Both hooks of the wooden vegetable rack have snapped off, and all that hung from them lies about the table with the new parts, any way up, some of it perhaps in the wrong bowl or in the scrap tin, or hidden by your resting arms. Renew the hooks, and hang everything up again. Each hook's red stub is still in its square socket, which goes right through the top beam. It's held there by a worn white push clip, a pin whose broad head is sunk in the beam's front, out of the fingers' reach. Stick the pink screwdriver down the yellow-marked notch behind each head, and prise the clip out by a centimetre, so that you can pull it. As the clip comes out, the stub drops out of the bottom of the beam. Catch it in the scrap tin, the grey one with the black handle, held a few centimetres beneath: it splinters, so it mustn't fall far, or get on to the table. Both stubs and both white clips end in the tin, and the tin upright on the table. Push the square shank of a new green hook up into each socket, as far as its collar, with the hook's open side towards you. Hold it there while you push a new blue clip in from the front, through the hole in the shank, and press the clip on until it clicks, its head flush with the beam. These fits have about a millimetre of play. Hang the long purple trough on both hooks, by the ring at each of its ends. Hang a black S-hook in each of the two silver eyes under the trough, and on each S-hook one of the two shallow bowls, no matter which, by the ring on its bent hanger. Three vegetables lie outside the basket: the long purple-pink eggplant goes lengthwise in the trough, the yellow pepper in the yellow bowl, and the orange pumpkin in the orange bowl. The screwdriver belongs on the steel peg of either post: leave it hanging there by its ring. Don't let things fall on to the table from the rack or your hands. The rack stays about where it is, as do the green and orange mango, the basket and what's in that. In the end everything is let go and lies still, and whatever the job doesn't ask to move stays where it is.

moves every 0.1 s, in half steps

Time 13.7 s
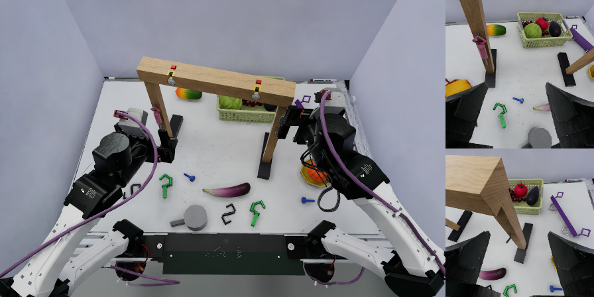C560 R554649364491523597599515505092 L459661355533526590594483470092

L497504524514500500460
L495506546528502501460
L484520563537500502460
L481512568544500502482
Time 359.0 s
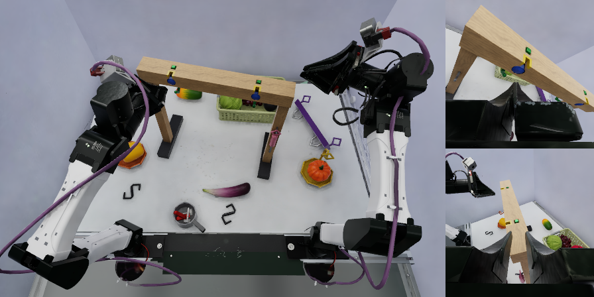C560 R551613374411490544543515589021 L462634376522515596577437492000

R555626586423514502500
R555638582423512502500
R542624562431510504500
R540620553434510504500
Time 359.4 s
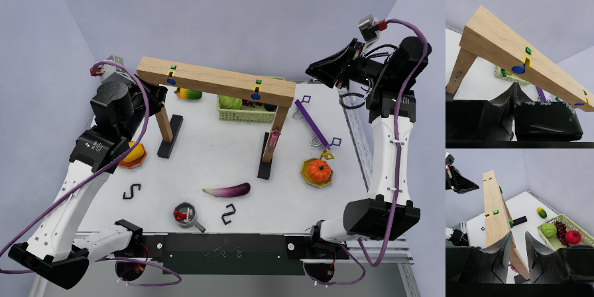C560 R557621383413499550548525584021 L462634376522515596577437492000

R540626546434510504500
R548632551433512501500
R555646556429514500500
R542634543434512504500
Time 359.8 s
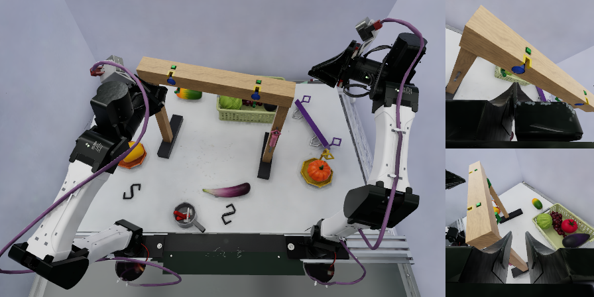C560 R562629390416507553553530580021 L462634376522515596577437492000

R539640532432510502500
R538638522433510501500
R545642526433510498500
R550656526429512496500
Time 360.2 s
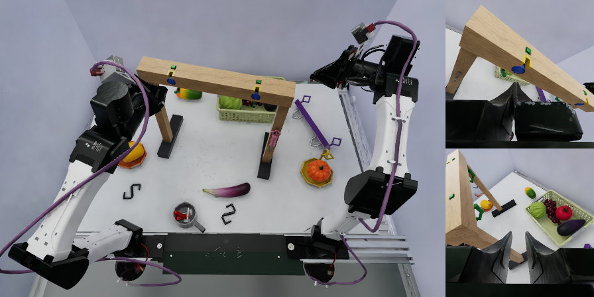C560 R568639396419517556558534574021 L462634376522515596577437492000

R538638512435508502500
R536638503435508502500
R534634498436508500500
R528612494442506502500
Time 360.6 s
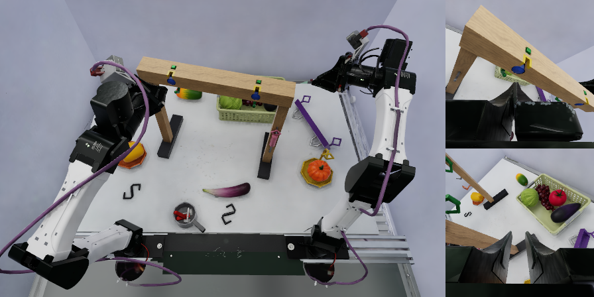C560 R573650401422527557563538568021 L462634376522515596577437492000

R534624495438508501500
R536632495435508502500
R544640497434508499500
R534624488439508504500
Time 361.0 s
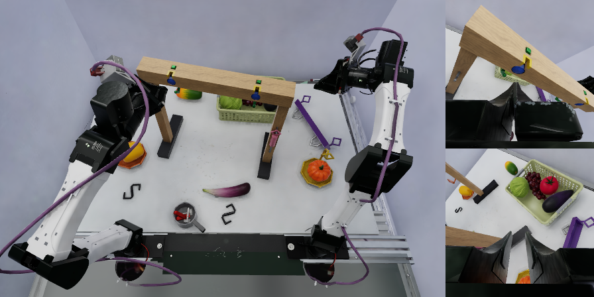C560 R578660406426537556567539563021 L462634376522515596577437492000

R534628484437508503500
R532626480437508503500
R538632484436508500500
R530622479439508504500
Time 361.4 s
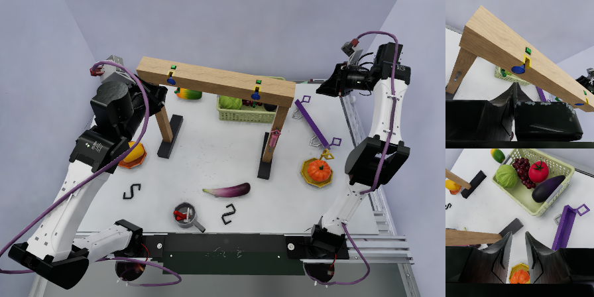C560 R584670410430546555572540557021 L462634376522515596577437492000

R531628472437508503500
R532626468438508501500
R536630473439508499500
R528618466440508505500
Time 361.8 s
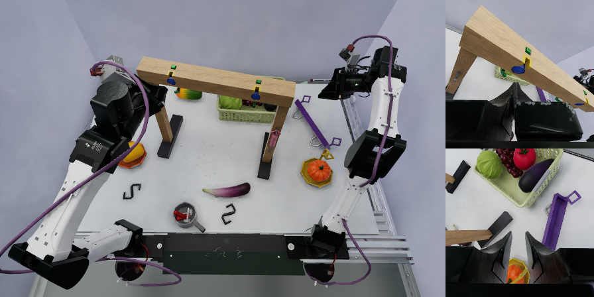C560 R590681414436555553576539551021 L462634376522515596577437492000

R527624460439508504500
R528624459439508504500
R532630461438508501500
R523616456442508506500
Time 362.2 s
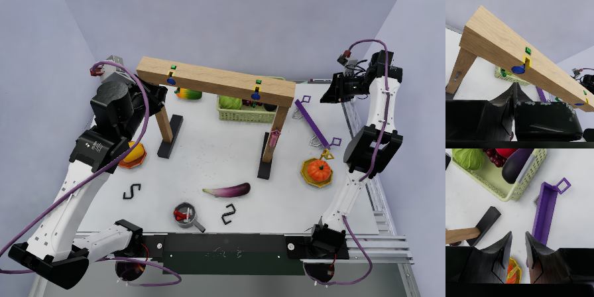C560 R596691417441563550580538546021 L462634376522515596577437492000

R522622450440510505500
R519614448442510506500
R519612451445508505500
R516612451445508508500
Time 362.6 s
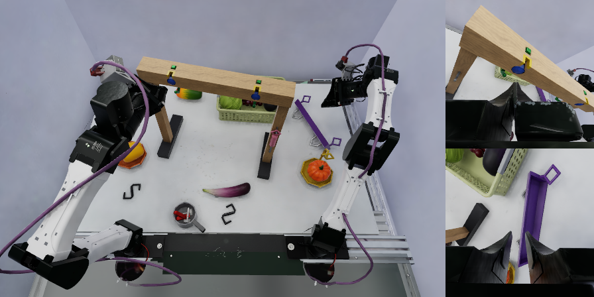C560 R600700419446569548583537541021 L462634376522515596577437492000

R511602445447508509500
R497590441449506513500
R487578442453506515500
R480574442456504517500
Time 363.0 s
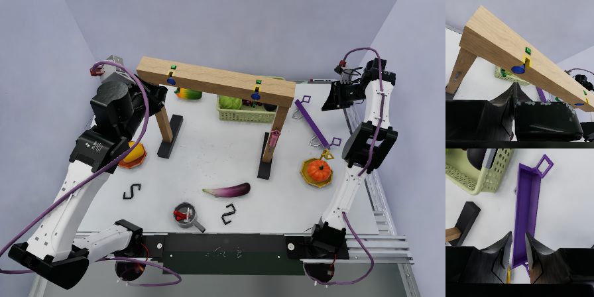C560 R603706420448572546585537538021 L462634376522515596577437492000

R477578443456504517500
R473582441453504518500
R472582440452504520500
R469580440452504520500
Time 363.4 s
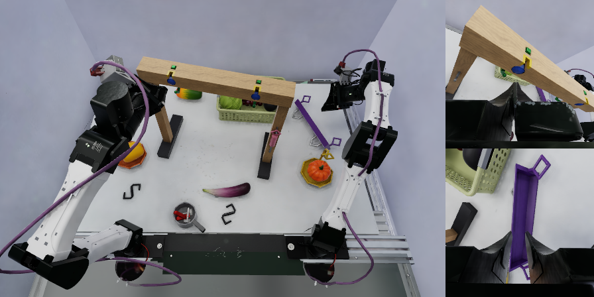C560 R603707421449572547585536539021 L462634376522515596577437492000

R468580438452504520500
R468580435450504520500
R468574435450504520500
R468570435452504520500
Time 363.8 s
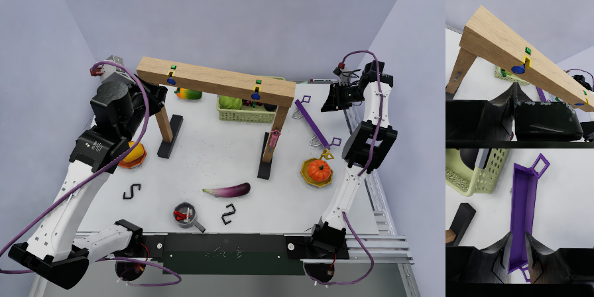C560 R603709421449572546585536538021 L462634376522515596577437492000

R467568437452504520500
R467566437452504520500
R468564435452504520500
R468564435452504520500
R468564435452504520500
R468564435452504520500
R468564435452502520500
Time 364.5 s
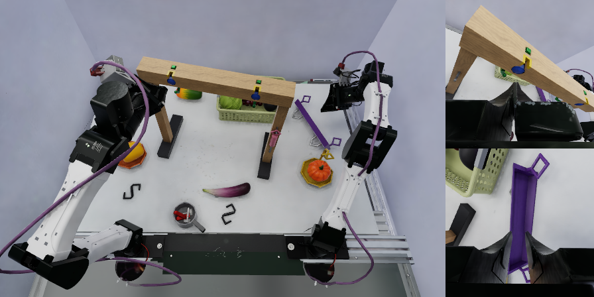C560 R603710421449572546585537537021 L462634376522515596577437492000

R468564435453502518500
R468560435455502519500
R469548436459502517500
R471542437459502517500
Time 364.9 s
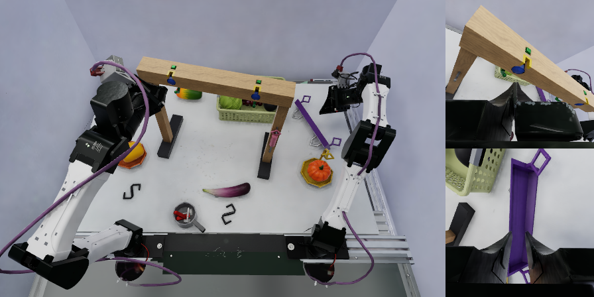C560 R603713421448573544585539536021 L462634376522515596577437492000

R471540437460502515500
R472538440462502516500
R472538440462502516500
R472538440462502516500
R472538440462502516500
R472538440462502516500
R473536441463502514500
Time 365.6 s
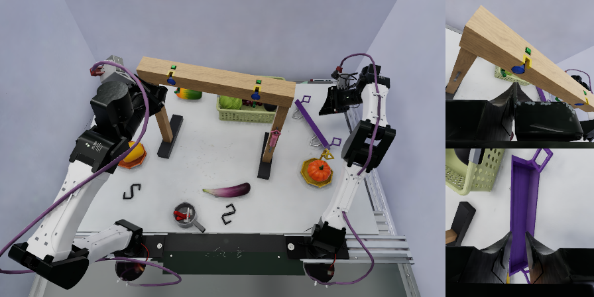C560 R602714419447574542584541534021 L462634376522515596577437492000

R476532445465502514500
R479520454472500511500
R484508462479500508500
R486502463481500507500
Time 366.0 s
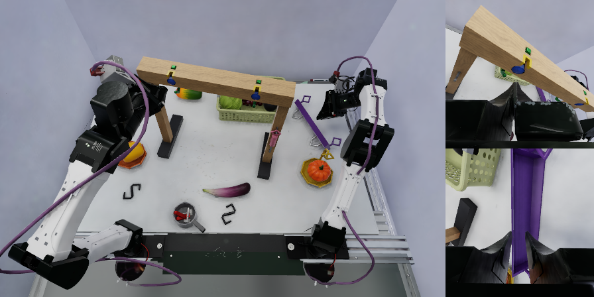C560 R601717417445575538583545531021 L462634376522515596577437492000

R486500465484500507500
R488500466484500507500
R488500466484500507500
R489496469485500505500
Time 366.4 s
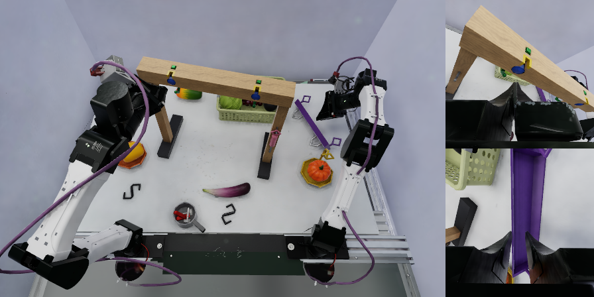C560 R600718417445575537583546531021 L462634376522515596577437492000

R489496469485500505500
R489496469485500505500
R489496469485500505500
R489496469485500505500
R489496472487500506500
R492496476488500504500
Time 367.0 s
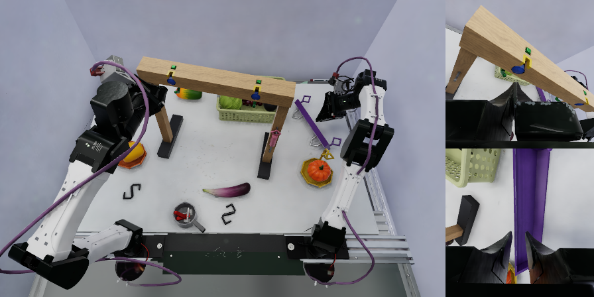C560 R600718415444575534583548529021 L462634376522515596577437492000

R495496482492500505500
R496496488493500503500
R496496491
R498494492
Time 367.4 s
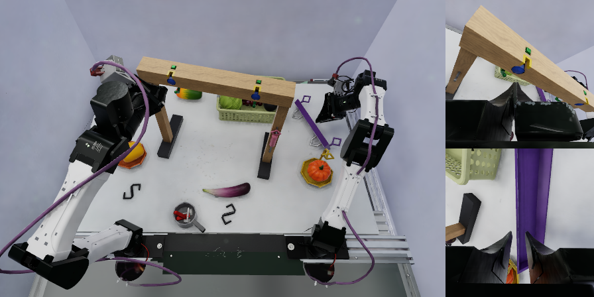C560 R599718414443576533582549528021 L462634376522515596577437492000

R499494494
R499494494
R499496497
R499496497
R499496497
R499496497
R499496497
R499496497
R499496497
